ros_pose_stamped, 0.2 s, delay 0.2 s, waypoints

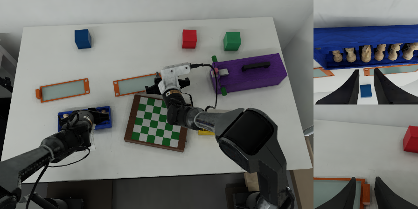R 426 -32 54, 85 17 -50, 18 -98 -2, 26. L 292 217 57, 56 13 -82, -11 99 8, 20. Camera 0 -1 853, 37 -1 -93, -3 -100 0
right_pose: {position: {x: 0.4260, y: -0.0316, z: 0.0544}, orientation: {x: -0.862, y: -0.071, z: -0.499, w: 0.056}}
right_gripper: {position: 0.0256}
left_pose: {position: {x: 0.2923, y: 0.2168, z: 0.0571}, orientation: {x: -0.040, y: 0.952, z: 0.055, w: 0.298}}
left_gripper: {position: 0.0196}

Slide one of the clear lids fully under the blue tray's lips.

right_pose: {position: {x: 0.4278, y: -0.0337, z: 0.0435}, orientation: {x: -0.860, y: -0.067, z: -0.503, w: 0.054}}
right_gripper: {position: 0.0262}
left_pose: {position: {x: 0.2927, y: 0.2169, z: 0.0579}, orientation: {x: -0.038, y: 0.954, z: 0.059, w: 0.293}}
left_gripper: {position: 0.0191}
